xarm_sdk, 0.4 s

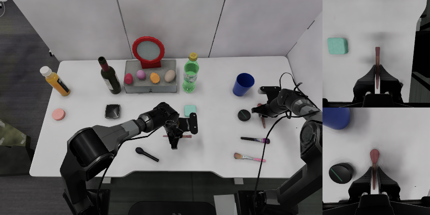R 370 -396 16, 18 0 -98, 1 -100 0, 13. L 253 -15 56, 0 -18 -98, -100 0 0, 9. Camera 0 9 854, 43 5 -90, 2 -100 -5
right.set_servo_cartesian([369.9, -395.8, 15.6, 179.7, -10.2, 0.4])
right.set_gripper_position(115)
left.set_servo_cartesian([252.9, -14.8, 56.4, -180.0, -10.2, -90.2])
left.set_gripper_position(81)

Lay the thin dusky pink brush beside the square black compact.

right.set_servo_cartesian([369.7, -395.7, 18.3, 179.8, -10.1, 0.4])
right.set_gripper_position(253)
left.set_servo_cartesian([260.9, -2.0, 56.7, -180.3, -9.7, -84.9])
left.set_gripper_position(35)
